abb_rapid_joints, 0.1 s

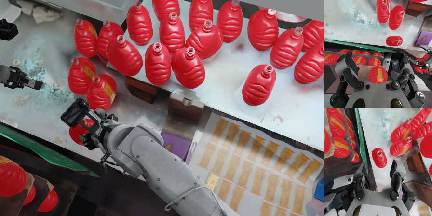R joints -30 -96 23 -74 -45 -4 53, 411 269 231, 24 73 -64, 95 -31 1, 72. L joints -36 -8 21 -99 -5 21 -77, 434 456 348, 31 3 -95, 9 -100 0, 119. Camera 197 -13 1037, 38 13 -92, 32 -95 0
T_ROB_R: MoveAbsJ [-30.2,-96.3,23.4,-74.2,-45.5,-3.8,52.7], vmax, fine, tool0;
T_ROB_R: g_MoveTo 72.1;
T_ROB_L: MoveAbsJ [-35.9,-8.2,20.8,-98.8,-4.7,20.9,-76.7], vmax, fine, tool0;
T_ROB_L: g_MoveTo 119.4;

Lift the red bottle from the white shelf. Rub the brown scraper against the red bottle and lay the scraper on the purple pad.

Stop;
